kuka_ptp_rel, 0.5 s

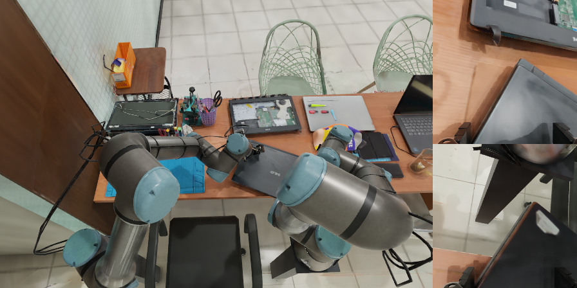R joints 53 -101 144 -113 -90 -48, 242 -415 42, -28 22 -94, -15 95 27, 87. L joints -135 -125 -102 -17 94 -232, 420 -191 37, 35 -26 -90, 8 -95 30, 87. Camera -165 -41 1070, 53 0 -85, -3 -100 -2

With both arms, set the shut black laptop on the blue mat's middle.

R: PTP_REL {A1 0.09, A2 -1.40, A3 -0.99, A4 2.38, A5 0.03, A6 0.09}
R: GRIP(87.6)
L: PTP_REL {A1 0.00, A2 0.99, A3 0.32, A4 -1.31, A5 0.00, A6 0.00}
L: GRIP(87.6)
